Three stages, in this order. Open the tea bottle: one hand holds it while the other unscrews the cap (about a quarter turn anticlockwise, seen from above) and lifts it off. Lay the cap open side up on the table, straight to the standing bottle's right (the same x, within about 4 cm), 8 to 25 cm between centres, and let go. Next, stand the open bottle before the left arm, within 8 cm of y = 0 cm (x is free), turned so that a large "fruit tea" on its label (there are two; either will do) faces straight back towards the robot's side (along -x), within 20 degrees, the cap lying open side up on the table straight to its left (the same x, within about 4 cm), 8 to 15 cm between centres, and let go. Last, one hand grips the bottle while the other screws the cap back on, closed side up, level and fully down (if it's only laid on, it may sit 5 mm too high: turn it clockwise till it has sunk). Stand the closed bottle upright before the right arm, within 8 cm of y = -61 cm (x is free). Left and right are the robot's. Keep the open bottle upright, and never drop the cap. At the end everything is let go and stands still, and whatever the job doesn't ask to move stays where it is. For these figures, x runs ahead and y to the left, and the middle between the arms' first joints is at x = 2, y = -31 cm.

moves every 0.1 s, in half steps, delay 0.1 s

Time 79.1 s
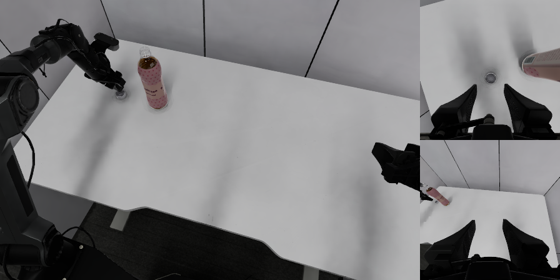C560 R580603307487555583599515505055 L425658391514596524587500451055

L503502495
L503502495
L503502495
L503502495
L503502495
L503502495
L501502496
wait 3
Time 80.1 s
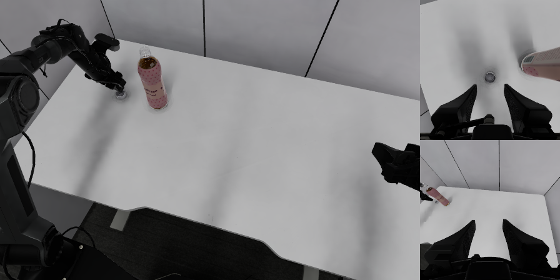C560 R580603307487555583599515505055 L425658390514596524587500451055

L500506500
L501510502
L502524506
L503534510
L504540515
L505538517
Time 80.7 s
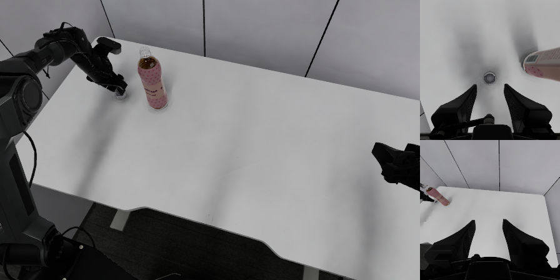C560 R580603307487555583599515505055 L425662391514597522587499451055

L504528515
L504520515
L504516515
L504514515
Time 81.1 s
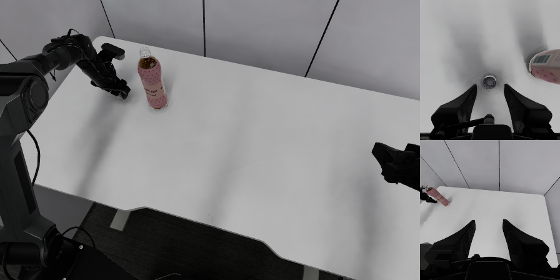C560 R580603307487555583599515505055 L426667391513597521587499451055

L504514515
L504510515
L504508515
L504508515
